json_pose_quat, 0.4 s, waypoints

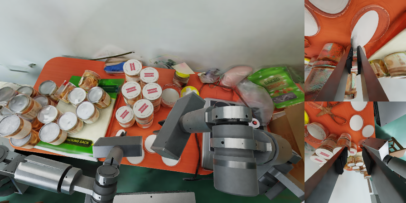R 431 -32 262, 20 33 -92, -85 53 0, 29. L 461 110 72, 54 -1 -84, 0 100 -1, 8. Camera 289 2 781, 42 -3 -91, -4 -100 1
{"right": {"position": [0.431, -0.032, 0.262], "rotation": [0.168, -0.477, 0.857, 0.096], "gripper": 0.029}, "left": {"position": [0.461, 0.110, 0.072], "rotation": [0.282, 0.001, 0.959, -0.003], "gripper": 0.008}}

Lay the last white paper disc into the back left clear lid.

{"left": {"position": [0.460, 0.106, 0.070], "rotation": [0.282, 0.000, 0.959, -0.003], "gripper": 0.004}}
